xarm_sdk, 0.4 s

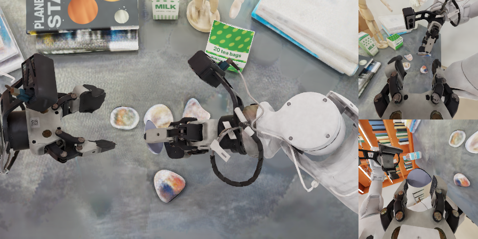R 301 36 195, 1 90 -44, -3 -44 -90, 60. L 325 116 238, 13 -95 -30, -93 -22 30, 70. Camera 222 6 913, 15 0 -99, -3 -100 0
right.set_servo_cartesian([300.8, 36.3, 195.0, -116.2, 1.1, -1.5])
right.set_gripper_position(422)
left.set_servo_cartesian([324.6, 116.5, 238.3, 135.0, -64.8, -34.5])
left.set_gripper_position(496)

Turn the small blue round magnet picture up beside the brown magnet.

right.set_servo_cartesian([306.8, 43.0, 214.4, -105.8, 7.9, -7.7])
right.set_gripper_position(325)
left.set_servo_cartesian([322.0, 100.1, 234.7, 106.0, -72.1, -10.7])
left.set_gripper_position(502)
